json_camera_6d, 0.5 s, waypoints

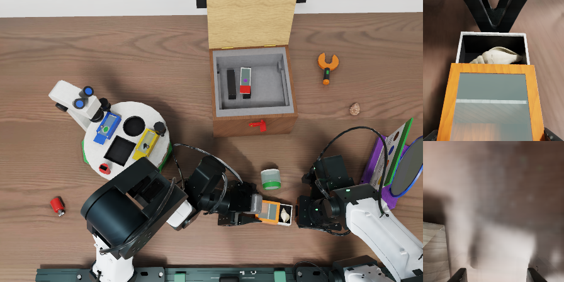R 223 188 882, -21 33 92, 97 19 15, 30. L 112 168 881, 89 26 37, -13 93 -35, 50. Camera 914, -2 -35 -94
{"right": {"position": [0.223, 0.188, 0.882], "rotation": [0.126, -0.925, 0.358, 0.970, 0.190, 0.152], "gripper": 0.030}, "left": {"position": [0.112, 0.168, 0.881], "rotation": [0.436, -0.265, -0.860, -0.126, 0.928, -0.350], "gripper": 0.050}}

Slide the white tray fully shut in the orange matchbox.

{"right": {"position": [0.187, 0.177, 0.885], "rotation": [0.133, -0.926, 0.352, 0.968, 0.198, 0.154], "gripper": 0.030}, "left": {"position": [0.112, 0.168, 0.881], "rotation": [0.435, -0.265, -0.861, -0.130, 0.927, -0.351], "gripper": 0.043}}
